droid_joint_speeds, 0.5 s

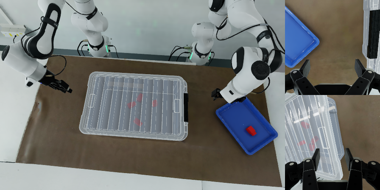R joints -10 -4 -7 -109 32 101 -9, 549 -420 280, 10 52 -85, -20 -82 -53, 51. L joints -2 1 -1 -92 -2 90 7, 552 411 319, -6 -3 -100, -11 -99 4, 87. Camera 979 30 1286, -40 -3 -92, -8 100 0

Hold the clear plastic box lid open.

[-0.07, 0.26, -0.20, -0.46, 1.22, -0.12, -0.92, 0.43, 0.00, 0.00, 0.00, 0.00, 0.00, 0.00, 0.00, 0.01]
